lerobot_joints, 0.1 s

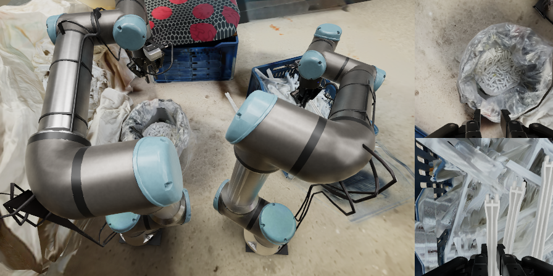R joints 62 -86 102 -101 -97 -231, 473 -379 218, -13 -6 -99, 39 -92 0, 15. L joints -76 -83 -94 -93 90 -28, 459 217 349, 0 1 -100, -67 75 0, 30. Camera -156 -32 953, 52 3 -85, 7 -100 0
{"right_j1.pos": 61.7, "right_j2.pos": -86.3, "right_j3.pos": 101.9, "right_j4.pos": -100.5, "right_j5.pos": -96.6, "right_j6.pos": -231.2, "right_grip.pos": 17, "left_j1.pos": -76.1, "left_j2.pos": -82.8, "left_j3.pos": -93.9, "left_j4.pos": -92.9, "left_j5.pos": 90.3, "left_j6.pos": -27.7, "left_grip.pos": 34}

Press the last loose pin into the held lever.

{"right_j1.pos": 61.7, "right_j2.pos": -85.8, "right_j3.pos": 103.6, "right_j4.pos": -102.5, "right_j5.pos": -96.6, "right_j6.pos": -231.1, "right_grip.pos": 0, "left_j1.pos": -76.1, "left_j2.pos": -82.8, "left_j3.pos": -93.9, "left_j4.pos": -92.9, "left_j5.pos": 90.3, "left_j6.pos": -27.7, "left_grip.pos": 35}
